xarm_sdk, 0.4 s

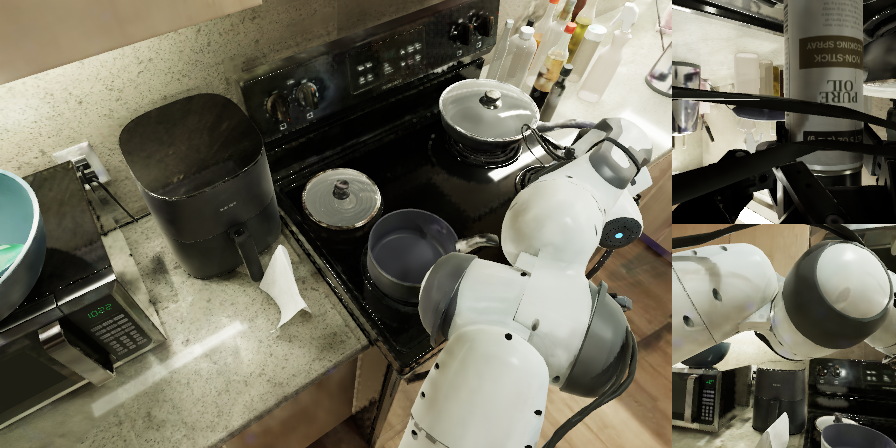R 532 -772 183, 73 -59 -34, 64 77 1, 52. Camera 86 18 883, 55 -23 -80, -39 -92 0
arm.set_servo_cartesian([531.9, -772.1, 183.0, 177.9, 69.8, 138.4])
arm.set_gripper_position(503)

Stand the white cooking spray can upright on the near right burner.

arm.set_servo_cartesian([546.2, -769.5, 171.7, 179.3, 70.9, 141.2])
arm.set_gripper_position(119)
